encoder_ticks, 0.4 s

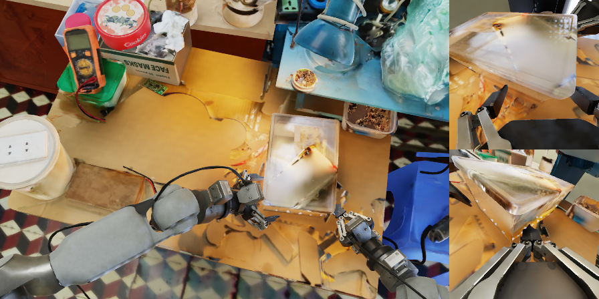R joints -54 38 3 68 29 18 -37, 545 -303 43, 68 60 -42, 73 -65 24, 0. L joints 34 -75 25 -80 -22 32 13, 525 -159 36, 42 -65 -63, -84 -54 -1, 100. Camera 244 -103 992, 37 9 -93, 24 -97 0
1436,2483,2080,2823,2379,2257,1632,0,2433,1193,2333,1139,1796,2408,2200,100

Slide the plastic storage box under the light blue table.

1438,2490,2079,2830,2379,2246,1641,0,2411,1183,2340,1168,1796,2378,2236,100
